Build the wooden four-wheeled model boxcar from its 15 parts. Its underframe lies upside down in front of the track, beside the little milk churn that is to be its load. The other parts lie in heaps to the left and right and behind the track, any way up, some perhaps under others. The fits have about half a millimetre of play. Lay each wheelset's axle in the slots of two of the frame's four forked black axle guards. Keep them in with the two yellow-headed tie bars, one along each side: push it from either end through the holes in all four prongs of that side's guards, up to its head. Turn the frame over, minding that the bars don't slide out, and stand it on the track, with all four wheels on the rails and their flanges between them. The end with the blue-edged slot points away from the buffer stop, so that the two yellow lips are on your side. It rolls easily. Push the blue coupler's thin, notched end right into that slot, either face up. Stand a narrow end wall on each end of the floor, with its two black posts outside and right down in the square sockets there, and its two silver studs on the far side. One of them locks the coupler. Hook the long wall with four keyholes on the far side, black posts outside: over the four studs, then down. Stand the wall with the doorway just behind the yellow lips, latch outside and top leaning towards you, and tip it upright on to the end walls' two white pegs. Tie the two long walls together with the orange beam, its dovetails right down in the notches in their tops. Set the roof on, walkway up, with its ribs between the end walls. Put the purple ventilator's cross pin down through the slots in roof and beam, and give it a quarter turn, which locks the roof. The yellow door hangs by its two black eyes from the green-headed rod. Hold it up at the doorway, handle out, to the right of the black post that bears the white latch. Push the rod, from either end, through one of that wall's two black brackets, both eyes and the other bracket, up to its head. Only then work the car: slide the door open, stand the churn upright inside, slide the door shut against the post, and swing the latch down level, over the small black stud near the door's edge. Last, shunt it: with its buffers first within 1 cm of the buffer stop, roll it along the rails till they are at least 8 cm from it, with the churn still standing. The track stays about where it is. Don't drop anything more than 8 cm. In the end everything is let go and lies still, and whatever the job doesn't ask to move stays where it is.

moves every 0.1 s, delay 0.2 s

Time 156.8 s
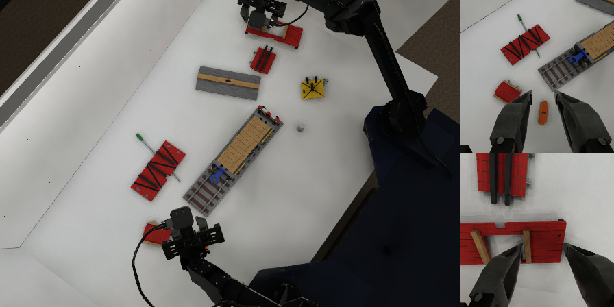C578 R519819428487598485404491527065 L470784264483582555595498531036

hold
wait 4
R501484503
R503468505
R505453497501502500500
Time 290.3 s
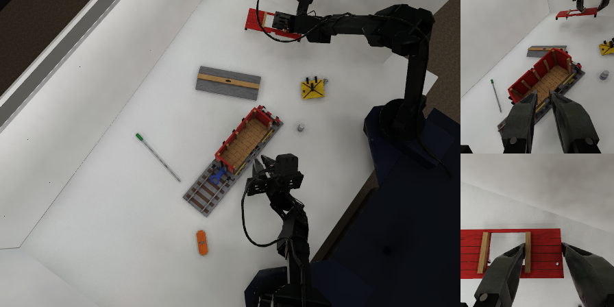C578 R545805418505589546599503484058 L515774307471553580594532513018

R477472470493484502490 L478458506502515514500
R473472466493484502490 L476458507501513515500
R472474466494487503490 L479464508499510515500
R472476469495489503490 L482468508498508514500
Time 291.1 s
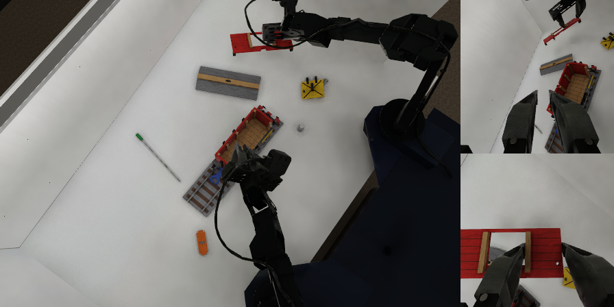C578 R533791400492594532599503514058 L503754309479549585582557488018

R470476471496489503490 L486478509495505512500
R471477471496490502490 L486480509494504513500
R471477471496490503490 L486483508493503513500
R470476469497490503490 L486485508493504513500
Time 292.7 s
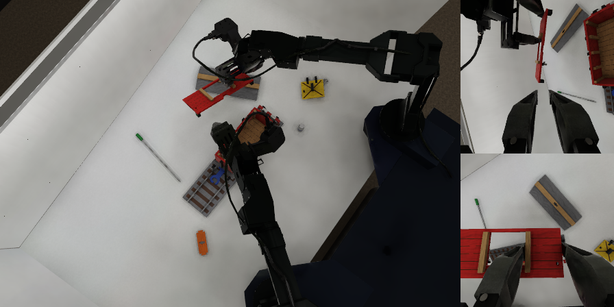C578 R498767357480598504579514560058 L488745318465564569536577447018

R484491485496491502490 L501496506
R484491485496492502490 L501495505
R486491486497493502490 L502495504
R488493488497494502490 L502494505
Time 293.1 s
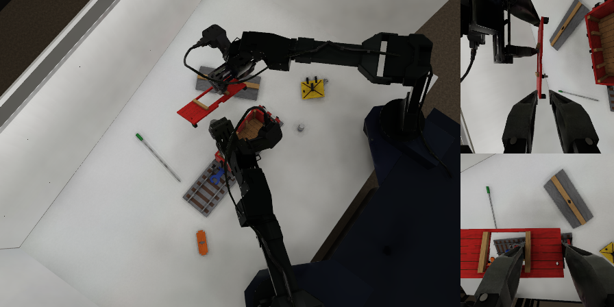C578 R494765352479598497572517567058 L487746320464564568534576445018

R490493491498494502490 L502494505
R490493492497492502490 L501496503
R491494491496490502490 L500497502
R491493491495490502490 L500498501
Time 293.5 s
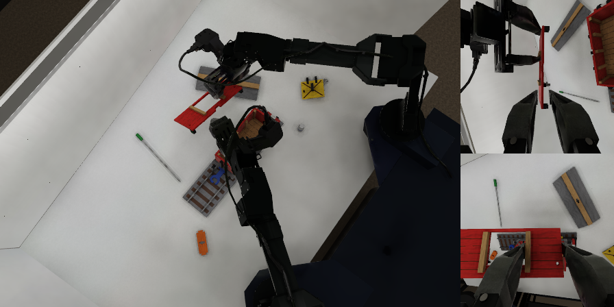C578 R491763348480598492566519573058 L487745321464564568534577446018

R491494493495491502490
R493495497497495502490
R494495501499498503490
R495495502
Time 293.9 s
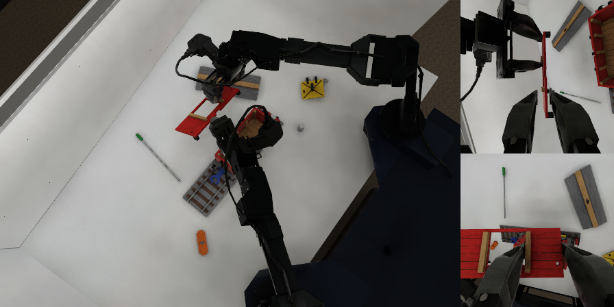C578 R490762345481597486558523578058 L487745321464563569534577447018

R495495502
R496495502
R496495502
R497497502
R498497502
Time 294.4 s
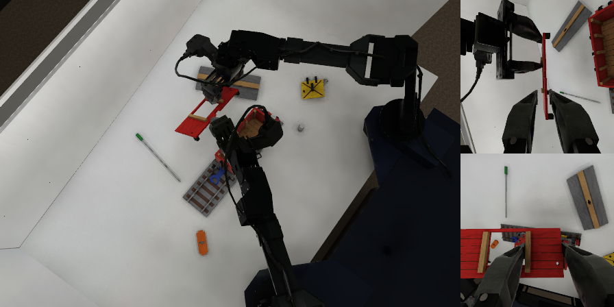C578 R489762345480597485557524579058 L487745321464563569535577447018

R499498501
hold
hold
hold
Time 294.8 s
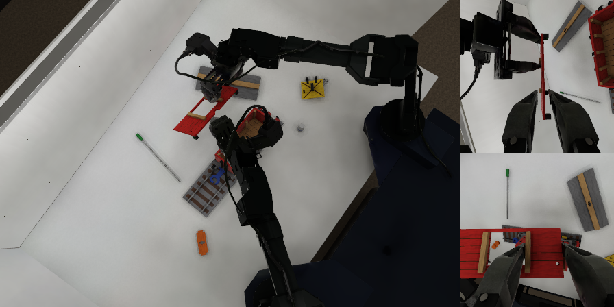C578 R488762345479597485557525579058 L487745321464563569535577447018

L497506504
L495510507501500500500
L494509506
L494507505
L493507505501498500500
L493505506
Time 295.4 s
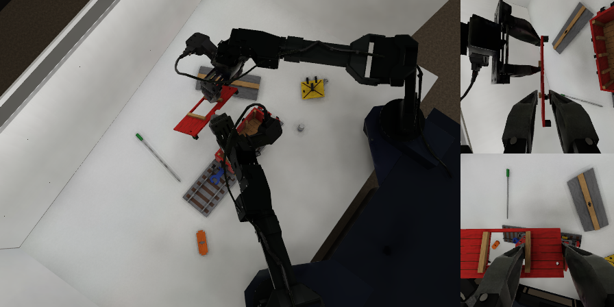C578 R488762345479597485556525579058 L487747323465563570534578447018

L495503504
L495504503
L494504503
L493505504
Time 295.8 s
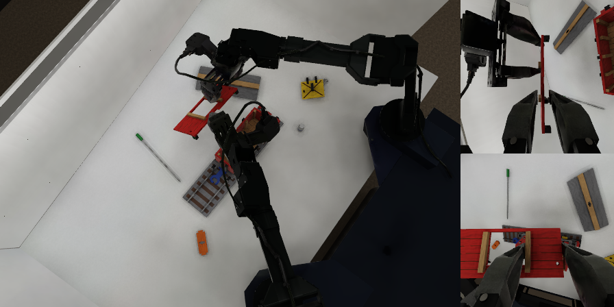C578 R488762345479597485556525579058 L486749325465562570534578448018

L494504503
L495503501
L496501500
L496500499
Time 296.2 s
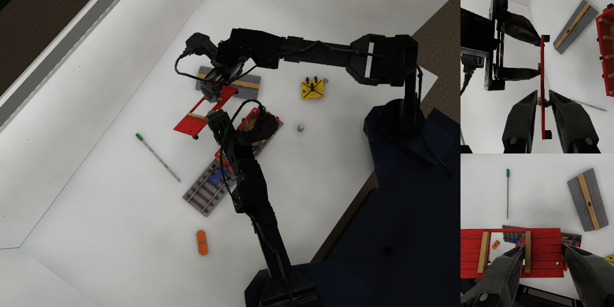C578 R488762345479597485556525579058 L485751327465562570534578448018

L496500499
L496499499
L496499499
L497500499
L498500499
hold
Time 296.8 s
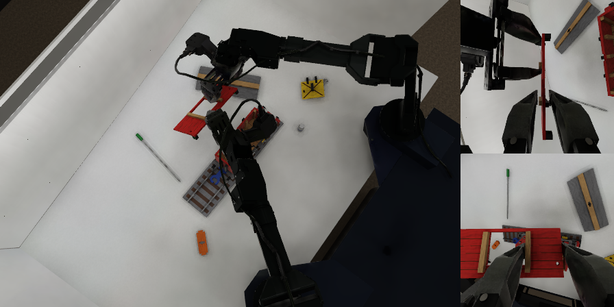C578 R488762345479597485556525579058 L485750327464562570535578448018

hold
hold
hold
L500500500500500500483
L500500500500500500483
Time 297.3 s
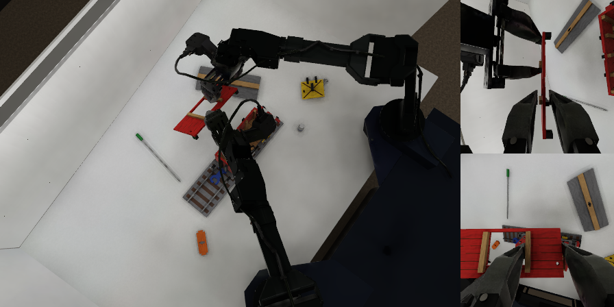C578 R488762345479597485556525579058 L484750327464562570535578448018

L500500500500500500494
hold
hold
hold
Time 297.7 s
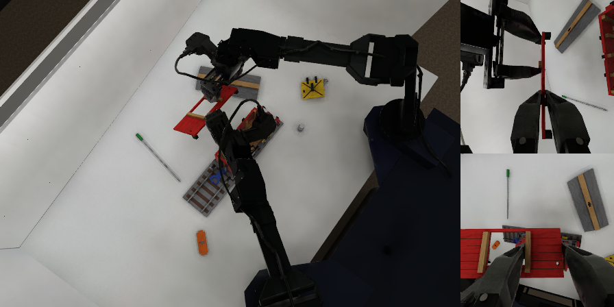C578 R488761346479597485557525579058 L484750327464562570535578448005

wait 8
R500501500500500499514
R500500500500500500509
R500500500500500500507
hold
hold
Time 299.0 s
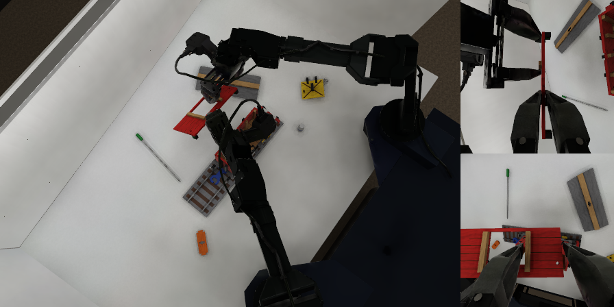C578 R488761346479597485557525579066 L484750327464562570535578448005

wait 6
R503487502
R505474505
R506460505
R505452505
R504470503
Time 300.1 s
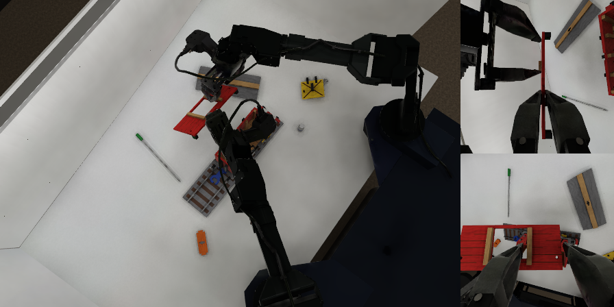C578 R489757346480597484556525579066 L484750327464562570535578448005

R503491502
R502504501
R501508501
R502511500
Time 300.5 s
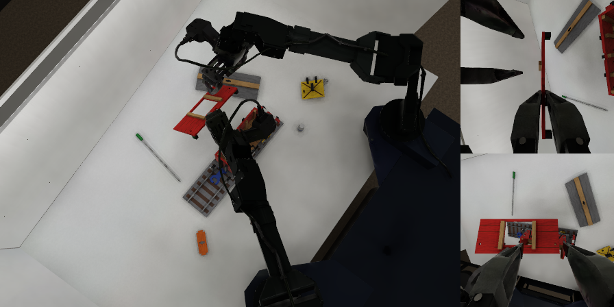C578 R490748347479596484556525579066 L484750327464562570535578448005

R503510500
R503507500
R503503500
R503503500
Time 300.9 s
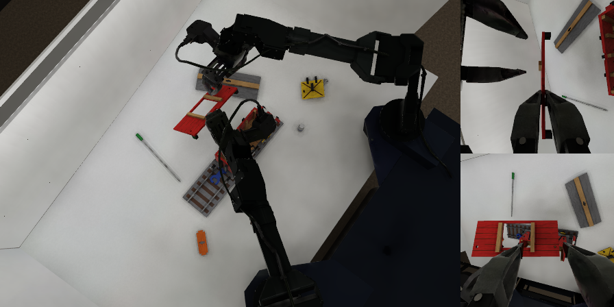C578 R490750347478596485556525579066 L484750327464562570535578448005

R502503500
R501502500
hold
hold
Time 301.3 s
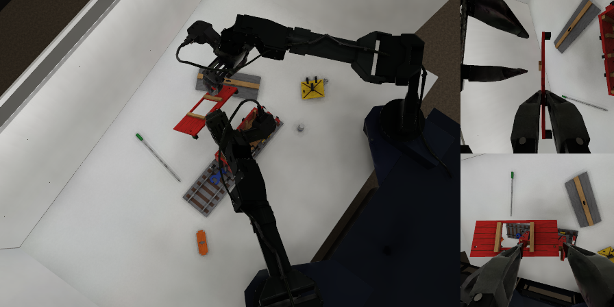C578 R490750347479596485556525579066 L484750327464562570535578448005

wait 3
R507498508499505506500
R513495515497510512500
R518492519496514517500
R520494518496515518500
R522501512497515518500
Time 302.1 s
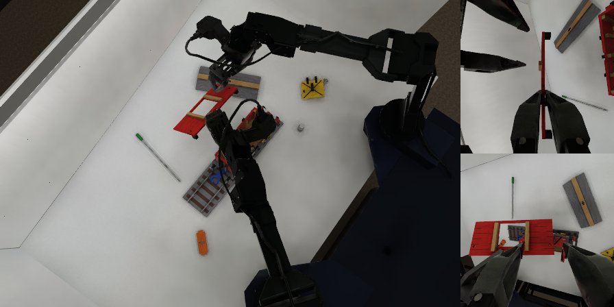C578 R494749351467593485561533572066 L484750327464562570535578448005

R523505507497516518500
R526512503497516517500
R528516502498516516500
R530523498498516514500
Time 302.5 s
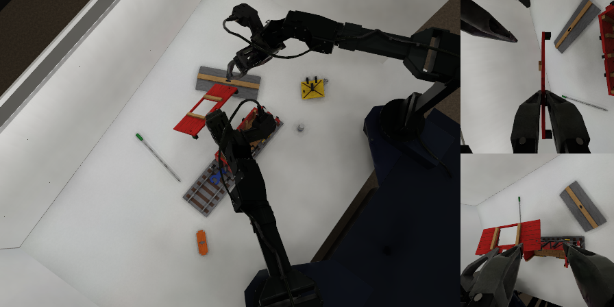C578 R503750355445583490564550558066 L484750327464562570535578448005

R530526494499515514500
R523523494500511510500
R521526490501509508500
R522530486501507506500
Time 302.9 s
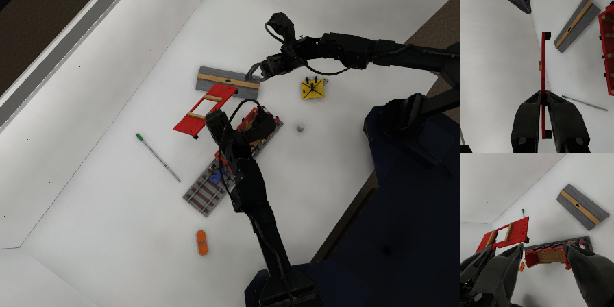C578 R513755354431573500565561546066 L484750327464562570535578448005

R524534483501508506500
R516526488501505504500
R515527486502504502500
R518532484503503501500
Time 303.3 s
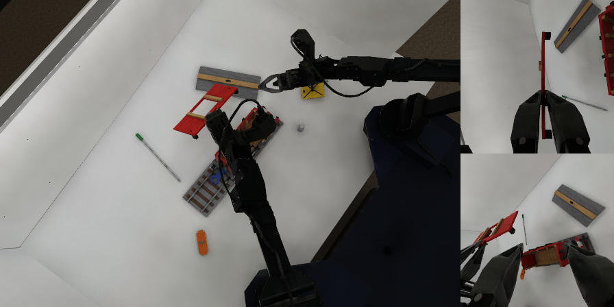C578 R521762351425565509562567541066 L484750327464562570535578448005

R521536480504503502500
R515528484503501500500
R514529483504500499500 L508496492498500496497
R516533481506499498500 L515492485497500492497
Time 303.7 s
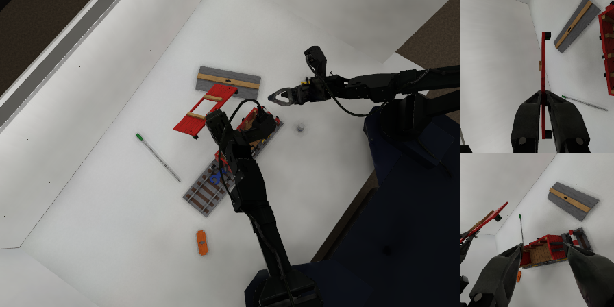C578 R528771345422561515561569540066 L484750327464562570535578448005

R519538476508497497500 L521487480497499490497
R514531482506498496500 L517490485498499492497
R513532482508496495500 L523498484497500491497
R514535479511494494500 L530503481495500488497
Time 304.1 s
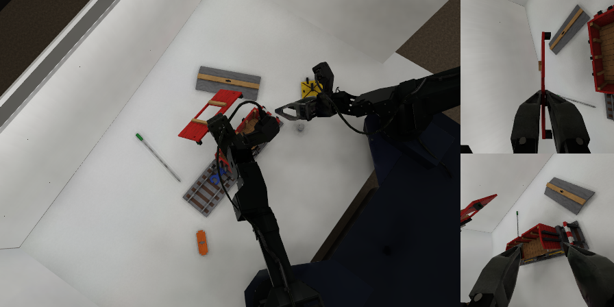C578 R533777340421558518559567545066 L487748322468567567542574447005

R515538475514492494500 L534504478495501487497
R513535476515492495500 L537511478494501486497
R511533479516492495500 L537518479493500485497
R510529483515493495500 L535520481494500486497
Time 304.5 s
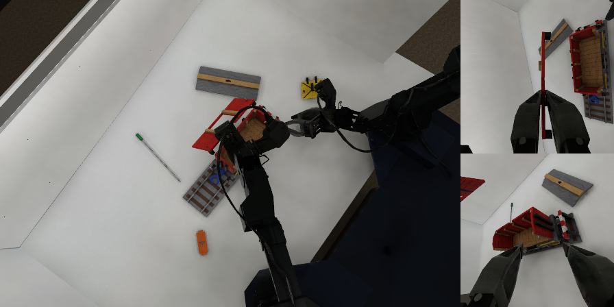C578 R537786333421558520558559556066 L496747316476573564552565445005

R509527484516492496500 L533525484494500486497
R508526484517492497500 L533530485493500485497
R506523485516492498500 L529530487493500486497
R502520484516492500500 L526534490493500486497
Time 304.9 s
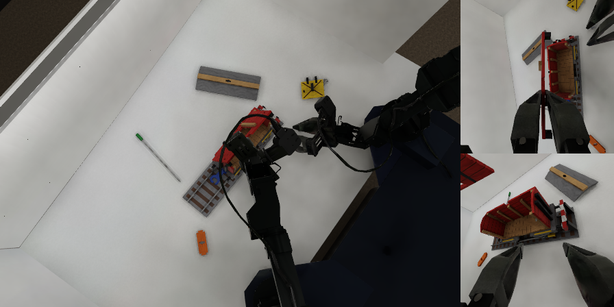C578 R539795326420556523553545572066 L508755310490580559564550442005

R500520483517492502500 L524540492493500485497
R499517485515493502500 L520537494494500486497
R498516484515493503500 L512537498494500486497
R498515486515494504500 L505537501494500486497
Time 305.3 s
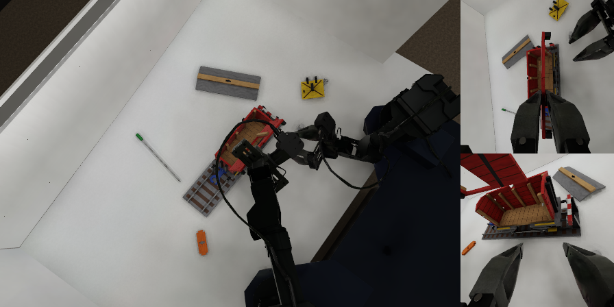C578 R539800320417549525545533583066 L516765307504584553572535440005

R498515486514494505500 L501536501493498487497
R499511491510496503500 L501524500495498491497
R499510494508497503500 L501519500497500494497
R499509495507498503500 L499517501498501495497
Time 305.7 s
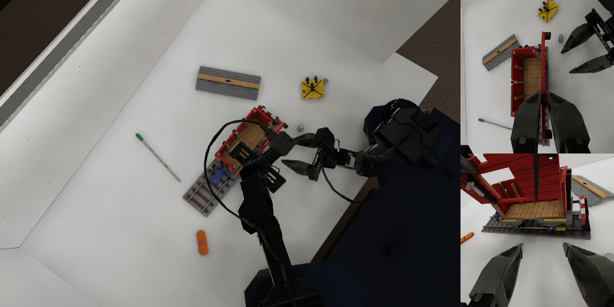C578 R538803316413541526538525589066 L517774308515586549576522439005

R499508494507498504500 L497517502498500496497
R499508494506498503500 L497514502498500497497
R500508496506498502500 L498511502499500497497
R500507497505498502500 L499509502
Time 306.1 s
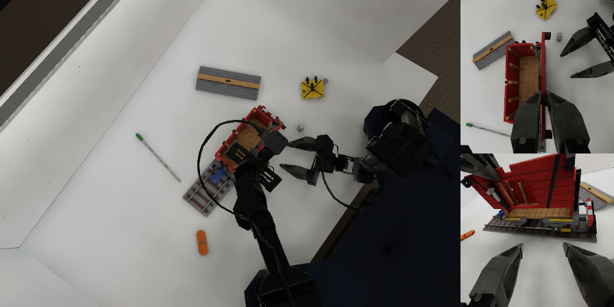C578 R536805313410534526535521591066 L516781309520586547577516439005

R500506497505498502500 L499508502499501498497
R501507497505498502500 L499508502
R501507497505498501500 L499507502499501498497
R502506499504499500500 L500505502
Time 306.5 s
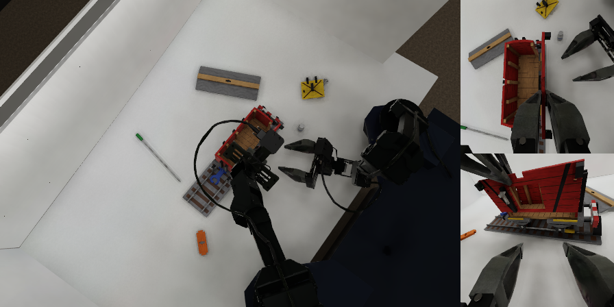C578 R535805312408530526533519592066 L515783310521586546578514439005

R503505500 L501502501
R503505501
R503505501
R503505501
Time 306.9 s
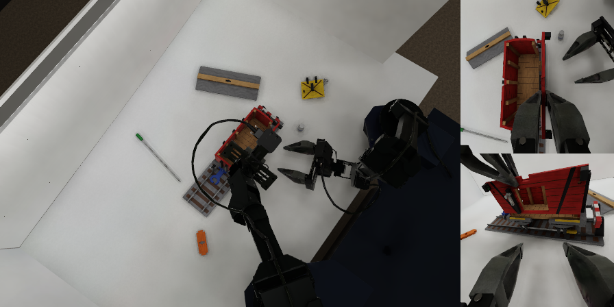C578 R535806311408529526532518593066 L514784310522586546578512439005

R502503500
R502502500
R501501501
hold
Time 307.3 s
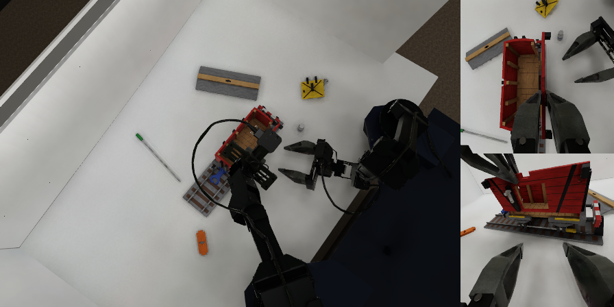C578 R535807311408529526532516594066 L515784310523586546578512438005

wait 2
L498503500
L496504502499500501497
L496504502
L497505502
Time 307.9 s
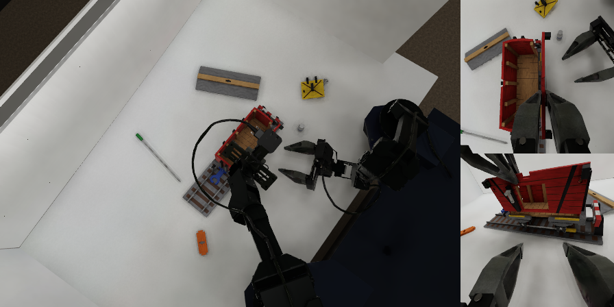C578 R536807311408529526531516594066 L515785310523586545577512438005

L496506503499499501497
L496504503
L497502501
L498501501
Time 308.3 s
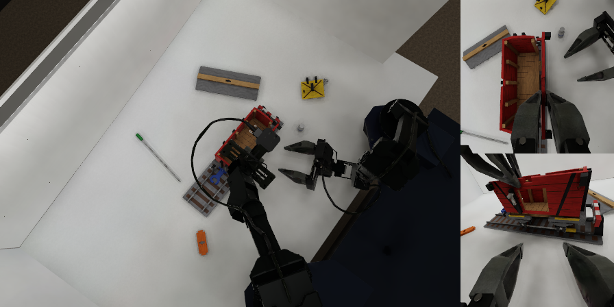C578 R536807311408529526531516594066 L513787311522587544577512437005

hold
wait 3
L500501500
L500503500
L501503501
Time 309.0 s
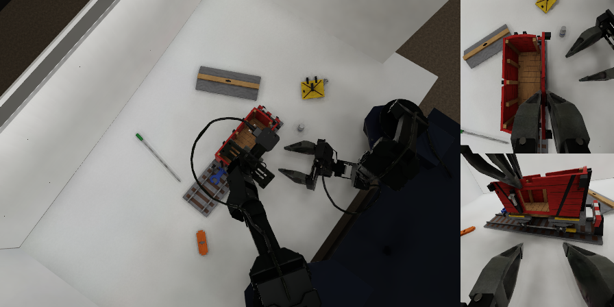C578 R536807311408529526531516594066 L513787311522587544577512438005

L502503501
L503502501
L504501502
L503502501
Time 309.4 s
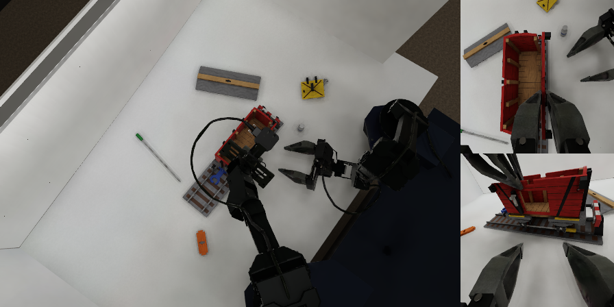C578 R536807311408529526531516594066 L513788312521587544578512439005

L502503499
L501503499501500499497
L501503498
L500503498
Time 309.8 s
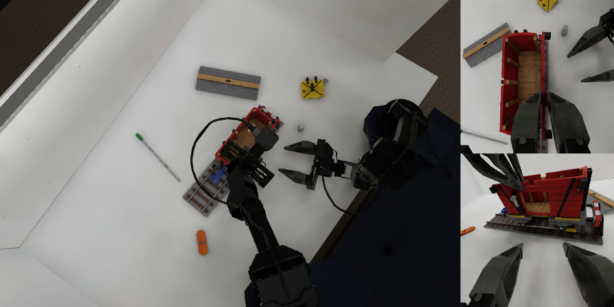C578 R536807311408529526531516594066 L513788312522587545578512439005

L499502498501500499497
L499503498
L499503499
L500503498
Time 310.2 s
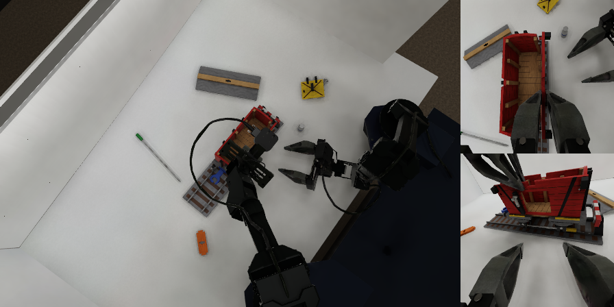C578 R536807311408529526531516594066 L513789312523586546578513438005

L502504497
L502505497
L503505497
L500500500
